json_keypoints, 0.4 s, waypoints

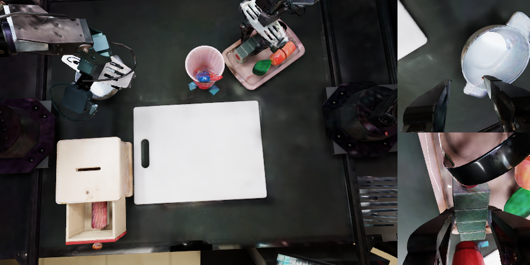R 221 -179 33, -10 13 -99, -83 -55 1, 36. L 120 192 97, 4 11 -99, 42 90 12, 41. Camera -134 -23 712, 17 0 -99, -5 -100 -1
{"right": {"points": [233.7, -195.2, 151.3, 244.8, -163.6, 32.7, 197.9, -194.6, 33.4]}, "left": {"points": [114.4, 178.7, 216.5, 132.4, 219.2, 100.9, 106.8, 164.4, 93.8]}}

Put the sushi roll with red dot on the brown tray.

{"right": {"points": [232.7, -196.4, 147.8, 240.1, -167.7, 28.9, 198.3, -194.9, 30.2]}, "left": {"points": [114.4, 178.6, 216.7, 132.3, 218.9, 101.0, 106.9, 164.3, 94.0]}}
